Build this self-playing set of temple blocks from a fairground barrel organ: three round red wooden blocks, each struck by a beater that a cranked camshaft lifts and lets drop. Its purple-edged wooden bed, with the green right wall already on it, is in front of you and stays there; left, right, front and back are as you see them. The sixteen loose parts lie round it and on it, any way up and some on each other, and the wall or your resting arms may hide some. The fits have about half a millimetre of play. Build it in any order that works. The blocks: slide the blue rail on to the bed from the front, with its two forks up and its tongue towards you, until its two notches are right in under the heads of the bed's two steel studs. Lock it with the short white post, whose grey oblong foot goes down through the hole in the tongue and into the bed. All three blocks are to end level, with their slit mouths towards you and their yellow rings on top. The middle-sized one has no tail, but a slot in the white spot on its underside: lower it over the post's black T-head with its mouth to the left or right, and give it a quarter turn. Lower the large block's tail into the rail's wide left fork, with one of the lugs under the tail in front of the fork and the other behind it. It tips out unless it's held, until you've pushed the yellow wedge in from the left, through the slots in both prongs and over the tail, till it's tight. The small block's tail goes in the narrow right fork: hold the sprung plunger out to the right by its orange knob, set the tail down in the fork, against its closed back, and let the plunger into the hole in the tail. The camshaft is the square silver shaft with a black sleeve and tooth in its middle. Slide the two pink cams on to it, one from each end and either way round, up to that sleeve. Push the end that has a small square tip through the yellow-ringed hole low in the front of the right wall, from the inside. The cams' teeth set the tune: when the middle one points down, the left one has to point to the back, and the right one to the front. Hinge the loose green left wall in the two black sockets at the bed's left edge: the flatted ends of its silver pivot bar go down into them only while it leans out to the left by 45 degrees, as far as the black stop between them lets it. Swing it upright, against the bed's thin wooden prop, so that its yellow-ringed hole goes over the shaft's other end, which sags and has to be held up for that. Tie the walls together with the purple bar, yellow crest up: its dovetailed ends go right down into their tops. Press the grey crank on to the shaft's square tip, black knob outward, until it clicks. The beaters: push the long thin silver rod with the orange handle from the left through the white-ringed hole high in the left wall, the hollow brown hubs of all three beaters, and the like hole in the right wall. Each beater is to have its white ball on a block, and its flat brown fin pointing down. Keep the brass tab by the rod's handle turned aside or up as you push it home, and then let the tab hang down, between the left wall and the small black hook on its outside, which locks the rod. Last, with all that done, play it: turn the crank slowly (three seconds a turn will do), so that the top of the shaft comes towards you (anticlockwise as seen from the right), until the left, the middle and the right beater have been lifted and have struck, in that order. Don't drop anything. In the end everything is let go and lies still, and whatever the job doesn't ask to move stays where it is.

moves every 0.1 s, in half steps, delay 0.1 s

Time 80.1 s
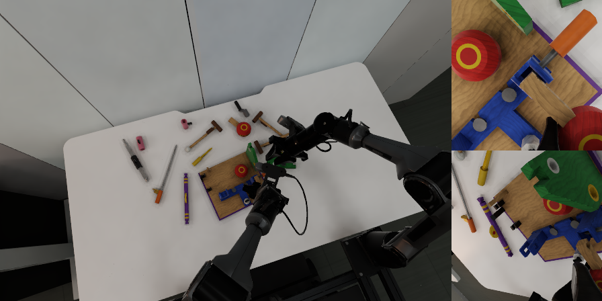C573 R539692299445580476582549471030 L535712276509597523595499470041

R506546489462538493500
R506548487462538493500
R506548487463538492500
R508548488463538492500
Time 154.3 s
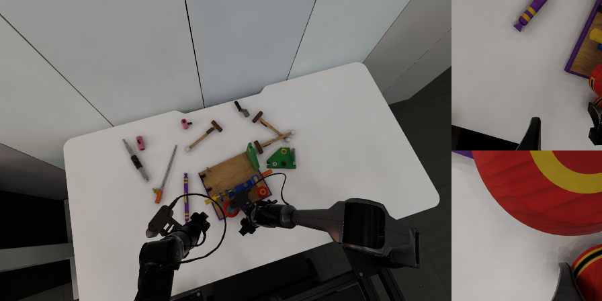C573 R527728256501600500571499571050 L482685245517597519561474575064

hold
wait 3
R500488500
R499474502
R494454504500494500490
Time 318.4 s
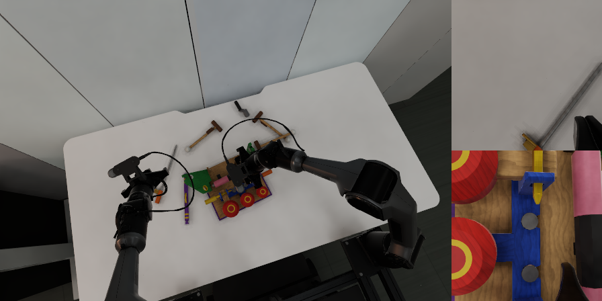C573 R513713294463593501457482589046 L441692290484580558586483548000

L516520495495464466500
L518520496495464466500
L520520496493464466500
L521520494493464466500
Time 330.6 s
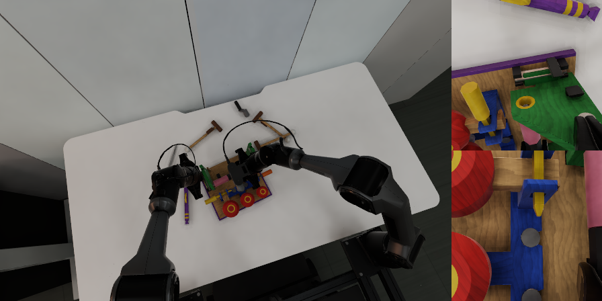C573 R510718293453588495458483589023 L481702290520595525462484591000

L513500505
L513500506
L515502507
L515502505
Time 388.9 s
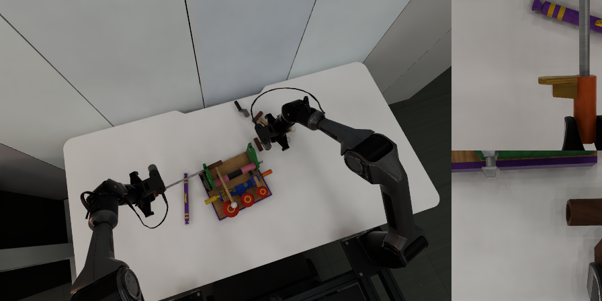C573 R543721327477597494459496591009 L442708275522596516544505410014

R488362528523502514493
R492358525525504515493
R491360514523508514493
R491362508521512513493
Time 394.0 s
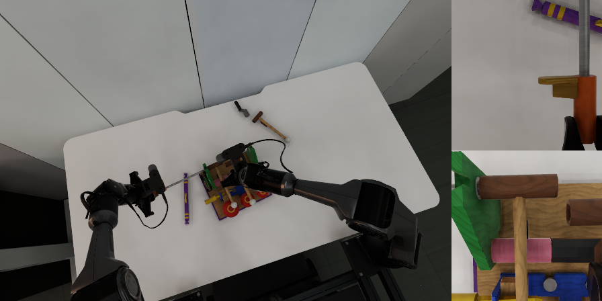C573 R513705292488596525590500543009 L442708275522596516544505410014

R497506509502500501493
R497508509
R496508511
R494508513
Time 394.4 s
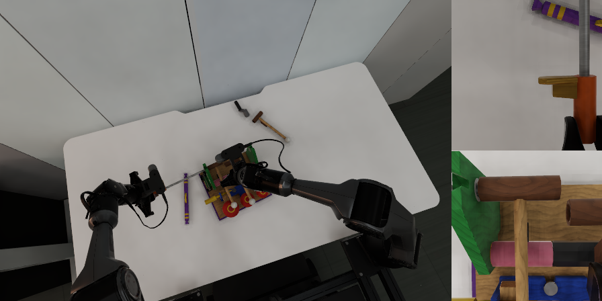C573 R512707292489596526590499543009 L442708275522596516544505410014

R491508514
R492508516
R495506515
R495506515
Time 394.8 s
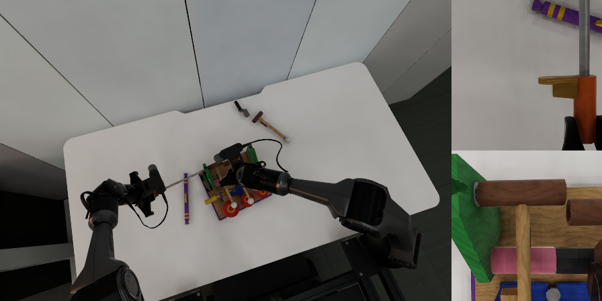C573 R512709293489596526590499543009 L442708275522596516544505410014

R492506516
R493504515
R495502513
R497500509
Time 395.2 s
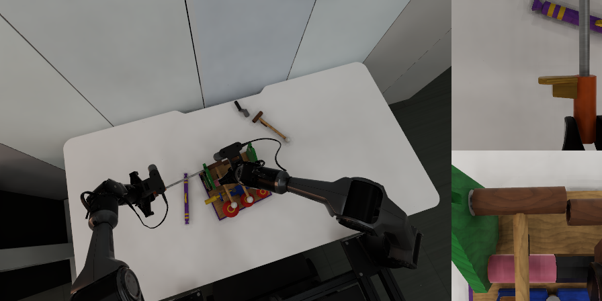C573 R511710294489596526590498543009 L442708275522596516544505410014

R495498509
R496498507
R496498507
R498498506
R499498504
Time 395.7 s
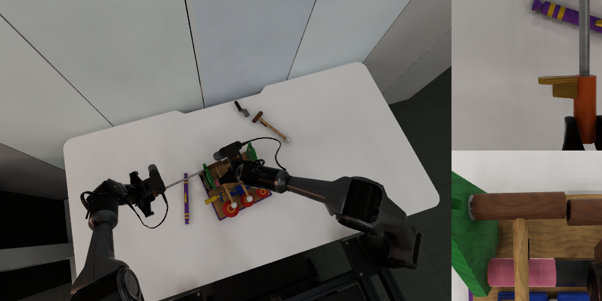C573 R511710295489596526590499543009 L442708275522596516544505410014

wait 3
L502500501
L504500501
L507498504499502502490
L511498506
L513498506
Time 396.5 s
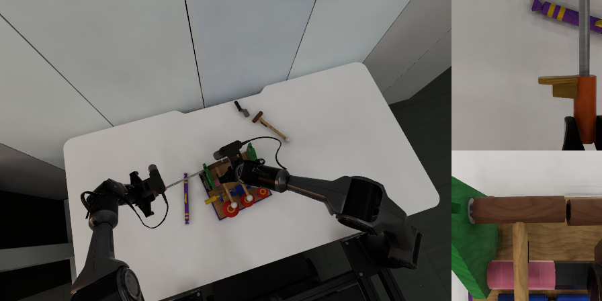C573 R511710296488596526590499543009 L442708275522596516544505410014

L513498506
L512498508
L512498508
L516498510
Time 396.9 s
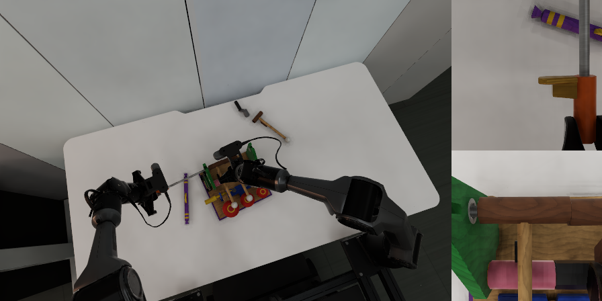C573 R511710296488596526590499543009 L444707276522596516544504410014

L516498510
L512498508
L512498508
L514498509
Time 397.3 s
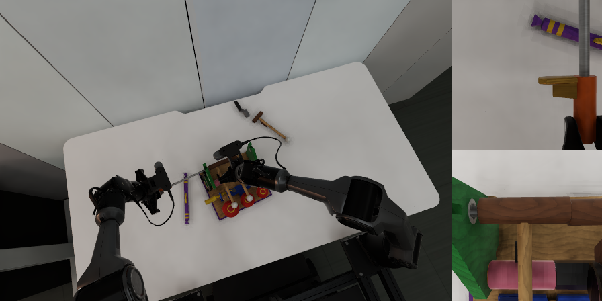C573 R511710296488596526590499543009 L446707277522596515544504410014

L516500510
L517498512
L512498508
L512500508
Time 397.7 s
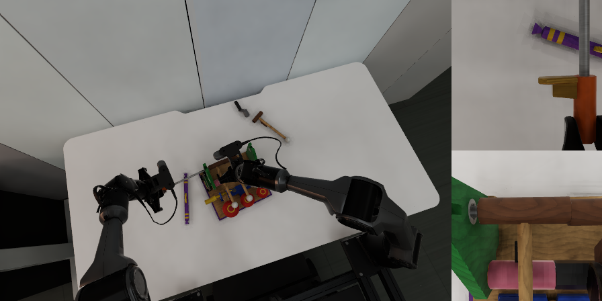C573 R511710296488596526590499543009 L449707278522596515544505410014

L514500509
L517500512
L520500511
L518500510
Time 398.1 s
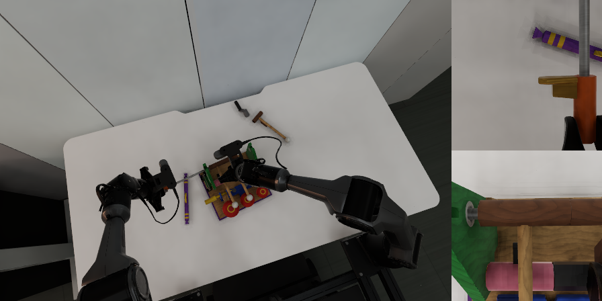C573 R511710296488596526590499543009 L450707278521597515544505410014

L521500512
L523500512
L529502514
L529502514
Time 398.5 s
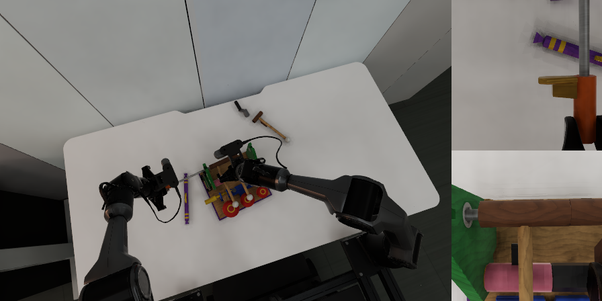C573 R511710296488596526590500543009 L452707279521597515544505410014

L520502509
L513502506
L511502506
L509502505
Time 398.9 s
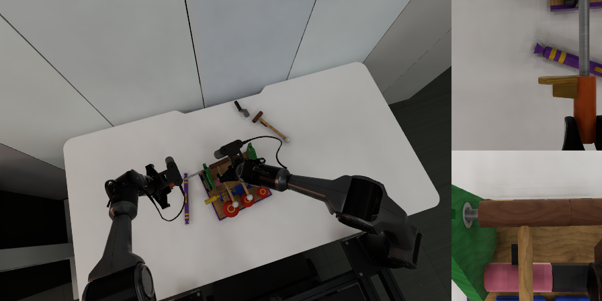C573 R511710296488596526590500543009 L454707280521597515544505410014

L509502505
L507502504
L507502504
L505502504
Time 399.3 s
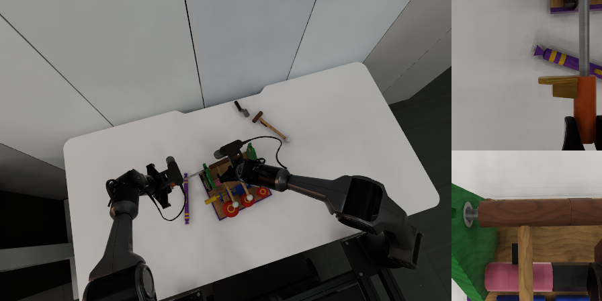C573 R511710296488596526590500543009 L455707281521597515543505410014

hold
hold
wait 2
R500500500500502500524
R500500500500502500524
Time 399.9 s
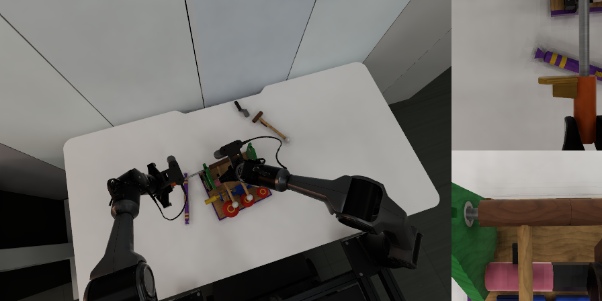C573 R511710296488596526590500543012 L455707281521597516543505410014

R500500500500502500517
hold
hold
hold
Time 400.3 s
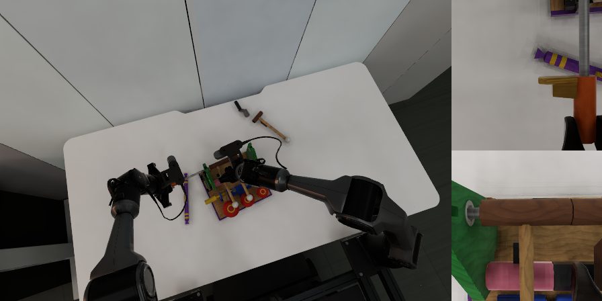C573 R511710296488596526590500543031 L455707281521597515543505410015

hold
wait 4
R503488497 L497500497
R504476493 L495502496
R506466489 L493502496
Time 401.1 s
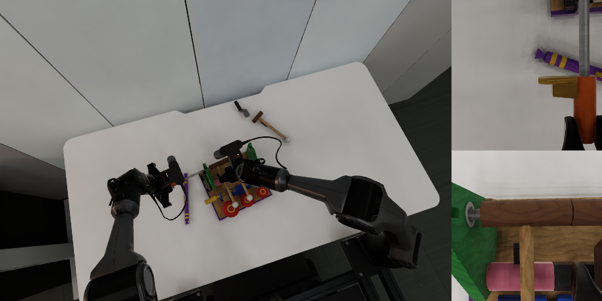C573 R511709296488596526591500542031 L455707281521597515543505410015

R506464489 L492502493
R506468489 L492502493
R508474490 L492502493
R510480491 L492502491
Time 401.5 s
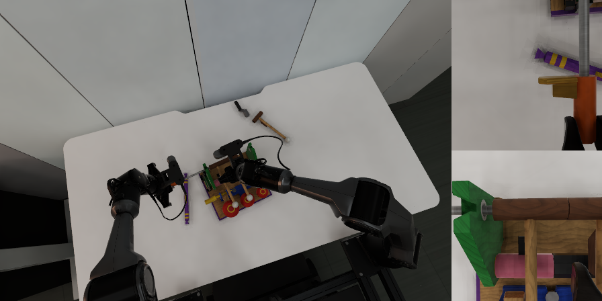C573 R511704295488596527590500543031 L455707281521597516543505410015

R509482492 L492502491
R509490492 L491502490499498497490
R508496494 L487502487
R508498494 L487502489
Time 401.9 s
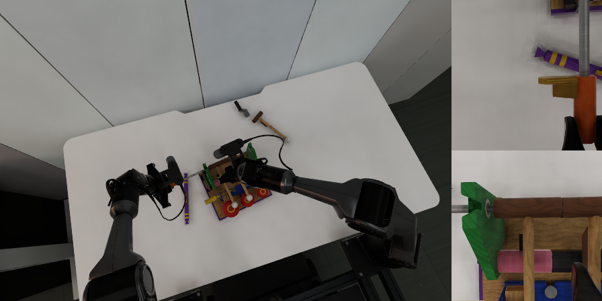C573 R511702294488595527590500543031 L454707281521596516543505410015

R508500494 L489500490
R508500494 L492500493
R506500494 L494500494
R506500496 L494500494
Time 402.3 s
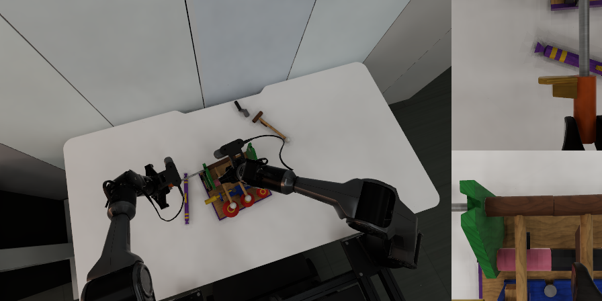C573 R511701294488596527591499543031 L453707281522596516543505410015

L496500494
L496500494
L496500494
L497500497
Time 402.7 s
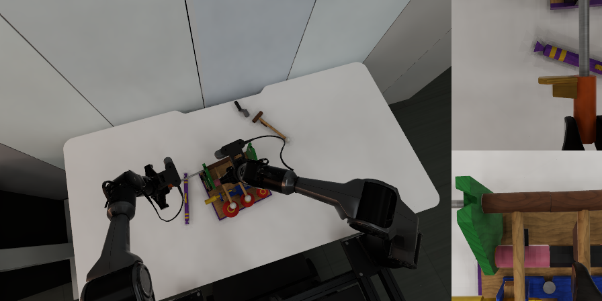C573 R512701294488596526591500542031 L453707280522596516543505410015

L497500497
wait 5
R503490528501494503500
R509482556501490504500
R512472578504484508500
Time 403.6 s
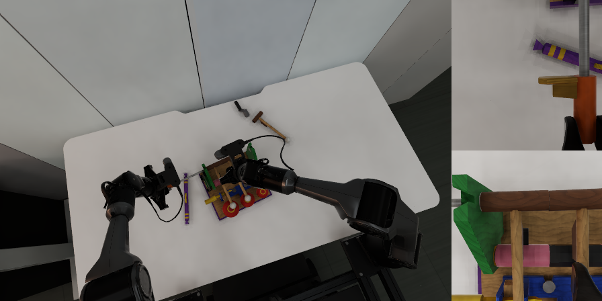C573 R512701294488596526590500544031 L453707280522596516544504410015

R513466593505484510500
R510462594509482511500
R511464592511482512500
R513466591511480512500
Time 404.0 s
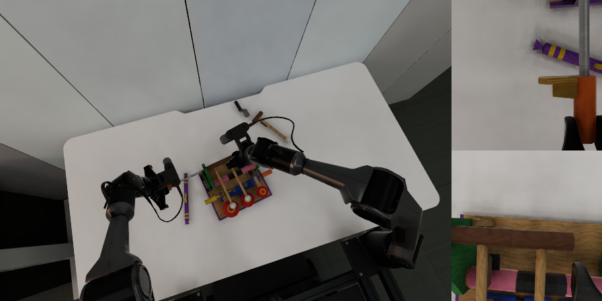C573 R516698307484595525586502551031 L453707280522596516544504410015

R517468592511480510500
R511474567509486510500
R516490565508488507500
R525504570507486504500
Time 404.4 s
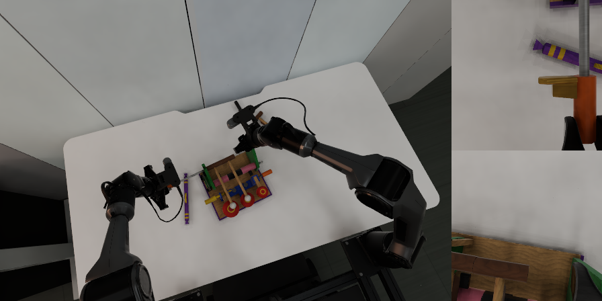C573 R520695319478594526581503559031 L453707280522596516544504410015

R531512578508482503500
R539532579506484500500
R543548574505484498500
R543558565503484497500
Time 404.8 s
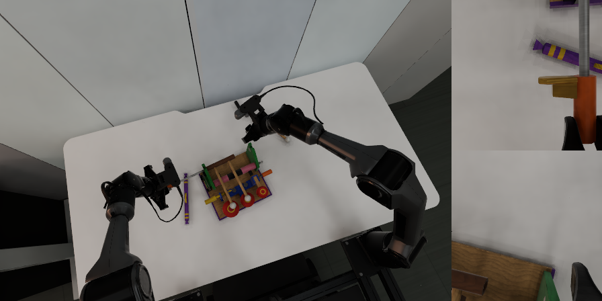C573 R526697329475594525575502566031 L453707280522596516544504410015

R526542547503490499500
R529542546503490499500
R536546550503490499500
R538552551501488498500
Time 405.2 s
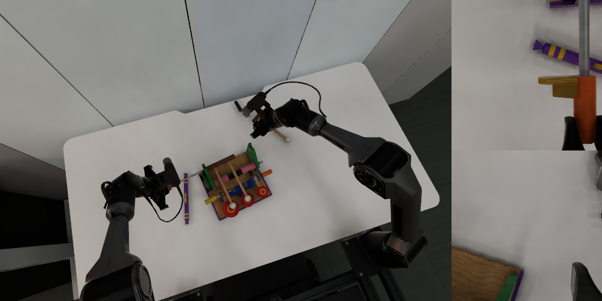C573 R532704336476594523571501570031 L453707280522596516544504410015

R534544543501490498500
R531540538502492501500
R527534532502494501500
R524532529502494501500
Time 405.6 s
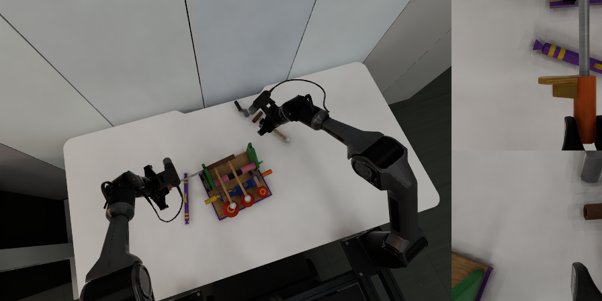C573 R539711341476595520567501574031 L453707280522596516544504410015

R519530525
R517524525504496501500
R514520526
R511518523504498501500
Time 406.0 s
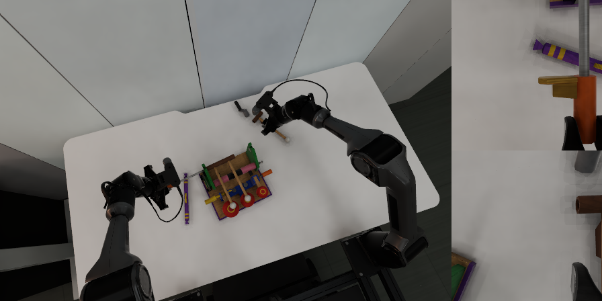C573 R542715342476595519565501576031 L453707280522596516544504410015

R512518521
R510518520502498501500
R512518521
R508514520
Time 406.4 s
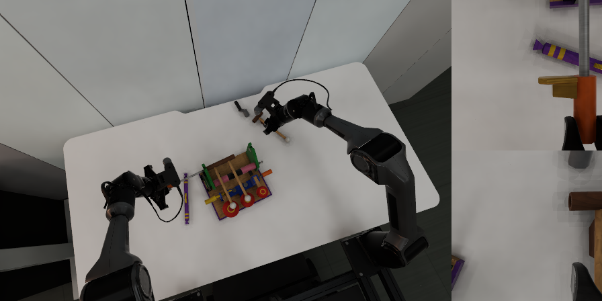C573 R544717344476595518563501577031 L453707280522596516544504410015

R506512515
R502508513
R500506513
R500506513
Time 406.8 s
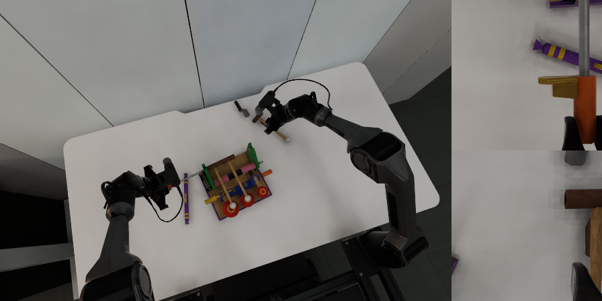C573 R544717344476595518563501578031 L453707280522596516544504410015

R500506513
R501506511
R499504508
R499502504
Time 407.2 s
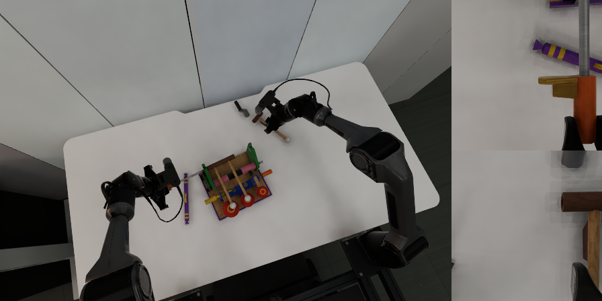C573 R544718345476595519563501577031 L453707280522596516544504410015

hold
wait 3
R499506502
R497510503
R497512503
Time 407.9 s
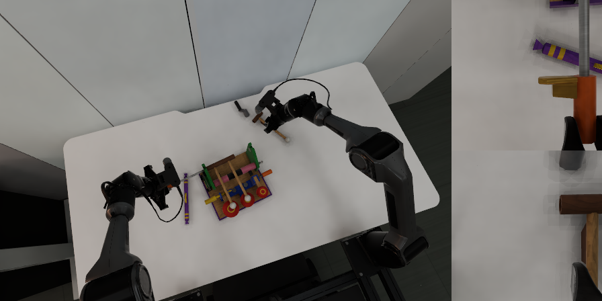C573 R544719346476595519563501577031 L453707280522596516544504410015

R496514505501500498500
R496514505
R496514505
R496514505
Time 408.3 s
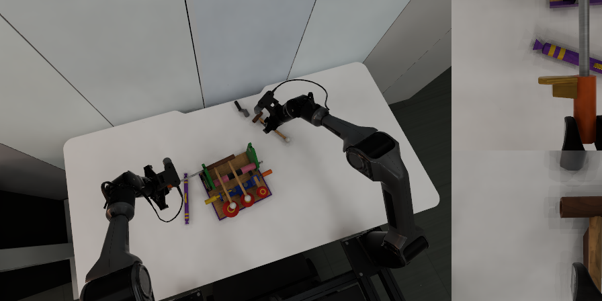C573 R544721347476595519563501577031 L453707280522596516544504410015

R496514505
R496514505
R496516505
R496516505
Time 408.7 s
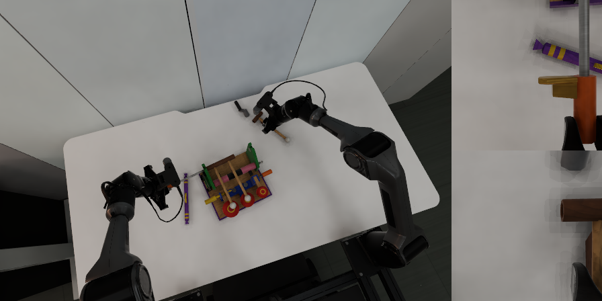C573 R543724347476595519563501577031 L453707280522596516544504410015

R497514503
R497516503
R496516505
R496514505
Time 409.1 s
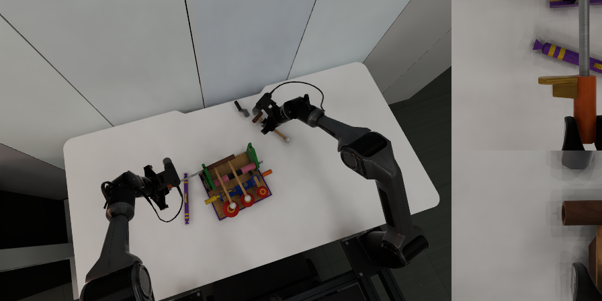C573 R543726348476595519564501577031 L453707280522596516544504410015

R497508503
R499504502
hold
hold
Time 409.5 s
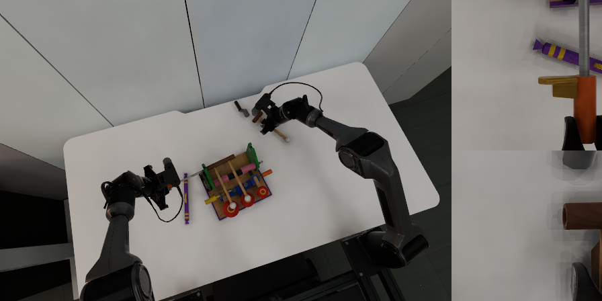C573 R543728348476595519564501577031 L453707280522596516544504410015

hold
R500500500501500498469
R500500500501500498469
R500500500501500498484
R499500497501500498493
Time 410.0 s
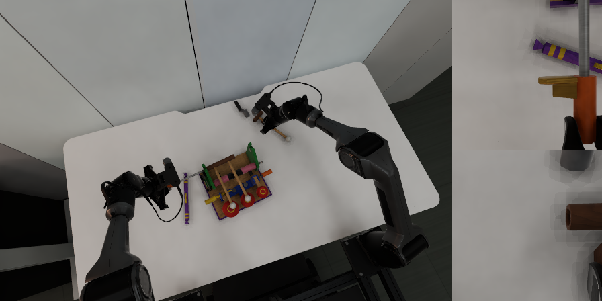C573 R543728349476595520564500577009 L453707280522596516544504410015

R499500497500500500493
R499500497500500500493
hold
hold
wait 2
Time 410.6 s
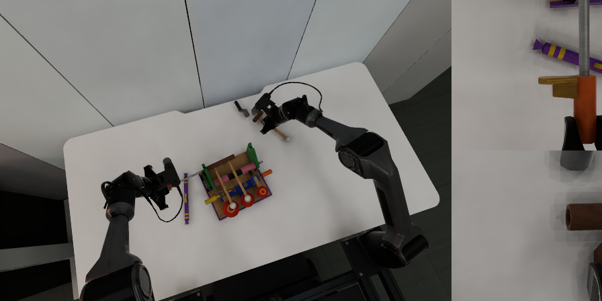C573 R543728349477595520564500577009 L453707280522596516544505410015

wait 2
R500488500
R500474500
R503448497
R506422496
R509392486
R513376479
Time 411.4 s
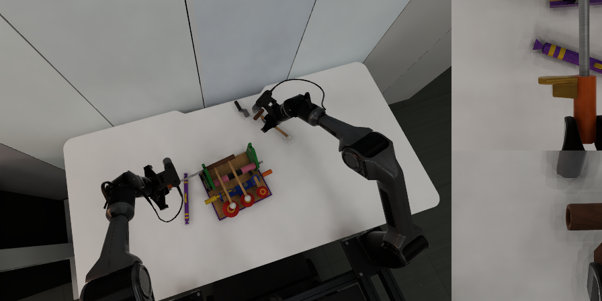C573 R543721349476595520564500577009 L453707280522596516544505410015

R499378453496506499493
R485388432494512498493
R470420420493518496493
R464446418493518496493
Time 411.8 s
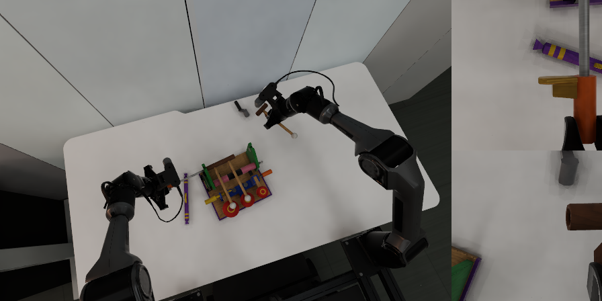C573 R542702342477595520567500574009 L453707280522596516544505410015

R463462422493520496493
R478476446495514496493
R478480446497516497493
R476480439499516497493
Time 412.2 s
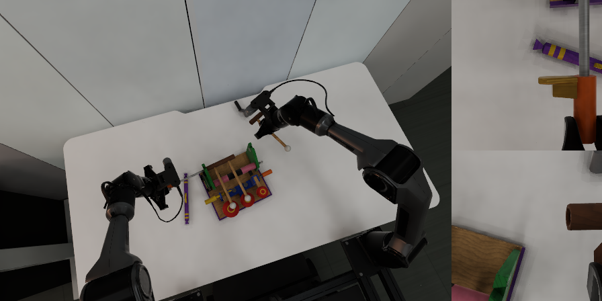C573 R535696330481596520574501568009 L453707280522596516544505410015

R471480429498522499493
R474480447498516499493
R474484447500516500493
R474486440502518501493
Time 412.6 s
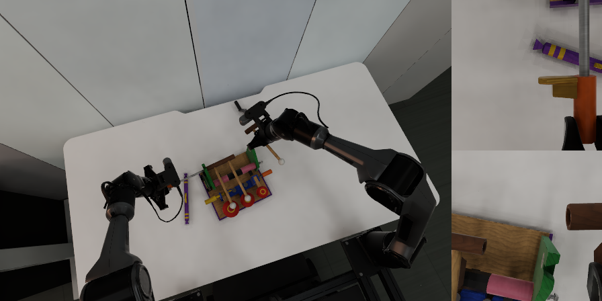C573 R530695320485597520580500561009 L453707280522596516544505410015

R473488430502522501493
R476488447501516503493
R478496448503516503493
R479504444503516503493
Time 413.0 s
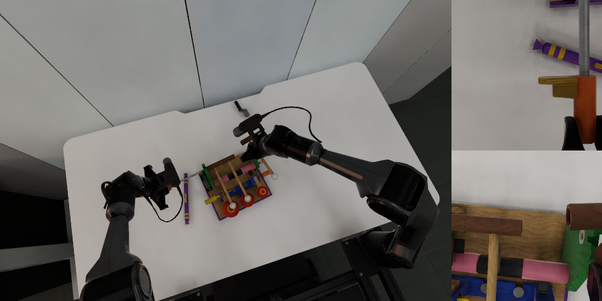C573 R526694309487597521585499553009 L453707280522596516544505410015

R481508443503520503493
R483504458503514503493
R489512475503508503493
R495518490503504503493
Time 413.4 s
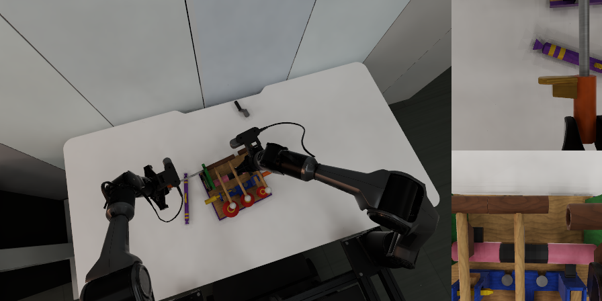C573 R523697300489597523589499545009 L453707280522596516544505410015

R498524495
R499524496
R499526496502502501493
R500526494
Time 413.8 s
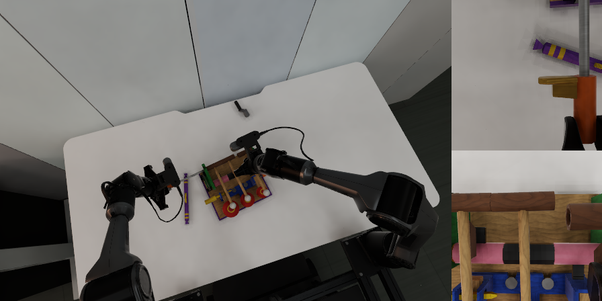C573 R523700299487596525590500544009 L453707280522596516544505410015

R499526496
R499524496
R499522496501502498493
R501520496
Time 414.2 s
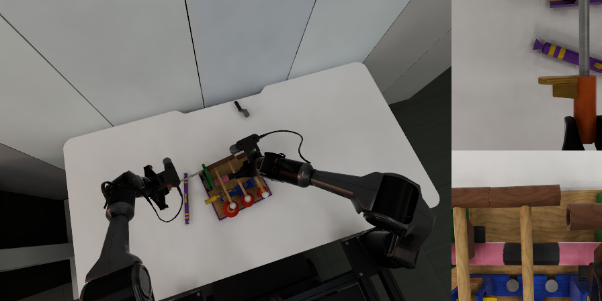C573 R522703298487596525590501543009 L453707280522596516544505410015

R501514498
R503510499
R502508501
R502506501
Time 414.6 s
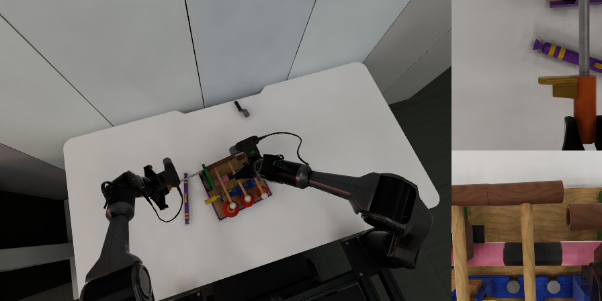C573 R522704297487596526591501542009 L453707280522596516544505410015

R502506501
R502506501
R502506501
hold
hold
